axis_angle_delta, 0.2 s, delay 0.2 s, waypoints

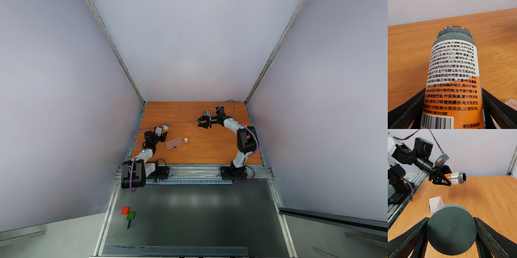R 339 -34 211, -7 98 -20, 100 6 -6, 50. L 308 267 112, 85 -31 -43, -34 -94 2, 53. Camera -162 6 967, 50 0 -86, 0 -100 0

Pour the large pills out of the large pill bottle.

right position: 0.0 0.0 0.0; rotation: -0.26 0.59 0.76 0.6; gripper: 0.8
left position: -1.0 5.0 -6.0; rotation: 0.12 0.55 0.83 24.0; gripper: 1.2
